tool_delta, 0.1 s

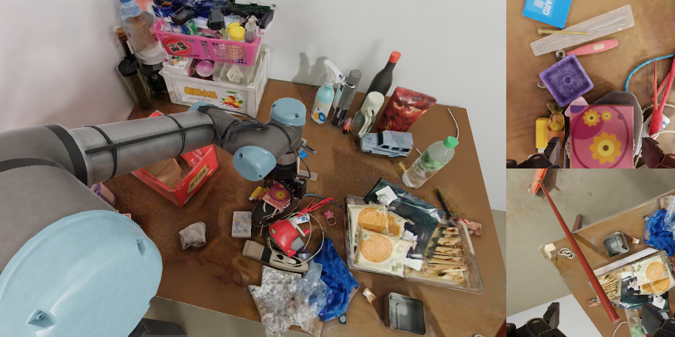R 388 375 -105, 28 88 38, -80 -1 61, 88. L 80 741 360, 1 99 -15, 80 -10 -59, 87. Camera 809, 0 86 52, 100 0 0

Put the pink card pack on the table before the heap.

L500501500500500500496
